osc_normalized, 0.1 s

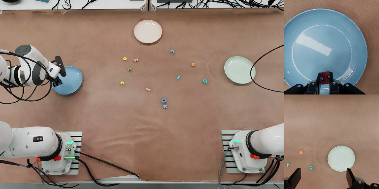R 597 -487 413, -2 -1 -100, -4 -100 1, 89. L 380 574 50, -1 0 -100, -92 -39 0, 19. Camera -36 52 1027, 32 1 -95, -1 -100 -1

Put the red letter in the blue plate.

[0.000, 0.000, 0.000, 0.000, 0.000, 0.000, -1.00, -0.001, 0.000, -0.021, 0.000, 0.000, 0.000, 1.00]
